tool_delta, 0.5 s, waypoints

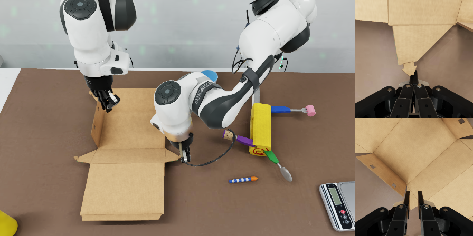R -219 680 543, -3 100 -1, 73 2 -69, 15. L 34 850 466, 17 99 3, -11 -1 99, 0. Camera 896, 0 81 59, 100 0 0

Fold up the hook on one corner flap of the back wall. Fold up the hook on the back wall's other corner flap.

R408470506507495536490 L500499500501499499500
